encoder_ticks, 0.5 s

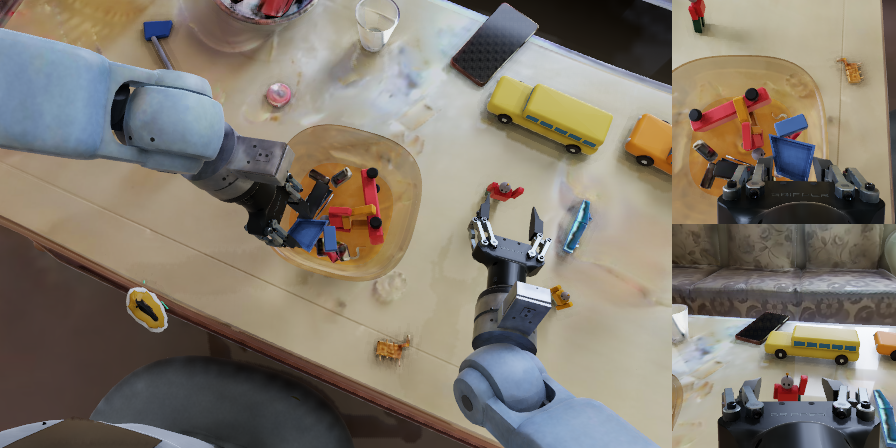R joints -153 -13 73 115 83 28 40, 505 -365 116, 91 -4 -42, -4 -100 0, 67. L joints 139 65 -90 -103 -73 36 20, 388 -75 117, -3 -41 -91, -100 5 1, 44. Camera 205 -155 869, 26 4 -96, 24 -97 2
310,1904,2875,3359,2992,2362,2504,67,3628,2784,1022,880,1214,2460,2276,44

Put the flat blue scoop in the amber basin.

310,1904,2875,3359,2992,2362,2504,68,3610,2864,1049,924,1185,2430,2271,29
